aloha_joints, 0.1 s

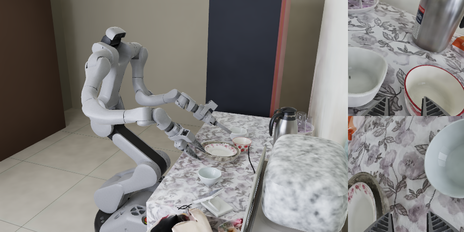R joints -55 -49 -9 -90 122 -54 -39, 460 -223 106, 51 46 -72, -21 -75 -63, 40. L joints 67 -10 15 -104 -29 36 55, 511 156 99, 77 27 -57, 46 -86 21, 38. Base. Camera 913 -1664 865, -36 87 -34, 92 39 0
[1.165, -0.175, 0.263, -1.817, -0.513, 0.620, 0.964, 0.32, -0.959, -0.849, -0.163, -1.572, 2.130, -0.942, -0.682, 0.33, 0.000, 0.000, 0.000]

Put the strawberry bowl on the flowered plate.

[1.166, -0.191, 0.255, -1.815, -0.482, 0.617, 0.950, 0.34, -0.998, -0.927, -0.123, -1.636, 1.980, -0.955, -0.608, 0.34, 0.000, 0.000, 0.000]
